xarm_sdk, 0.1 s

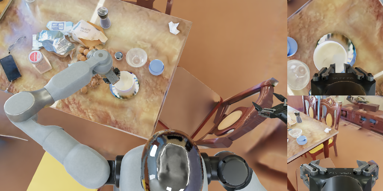R 299 -473 300, 76 29 -58, 37 -93 1, 102. L 469 194 111, 9 -14 -99, -59 79 -17, 24. Camera -12 57 1337, 31 0 -95, -3 -100 0
right.set_servo_cartesian([298.6, -472.7, 300.0, 178.7, -54.8, 22.5])
right.set_gripper_position(850)
left.set_servo_cartesian([469.3, 193.6, 111.0, -170.5, -0.3, -143.5])
left.set_gripper_position(199)

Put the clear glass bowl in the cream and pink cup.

left.set_servo_cartesian([531.2, 177.3, 118.3, -164.4, -0.4, -148.0])
left.set_gripper_position(217)
